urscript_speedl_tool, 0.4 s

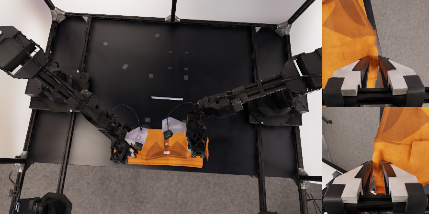R 130 794 39, 2 83 -56, 1 56 83, 11. L -93 835 28, 36 82 -44, -26 -36 -90, 12. Camera 928, 1 97 26, 100 -1 0

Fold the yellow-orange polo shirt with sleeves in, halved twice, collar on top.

speedl(in_tool([-0.032, 0.024, -0.066, -0.07, 0.43, -0.11]), a=5) # right
rq_move(255) # right
speedl(in_tool([0.032, -0.035, -0.094, -0.13, 0.12, -0.10]), a=5) # left
rq_move(255) # left
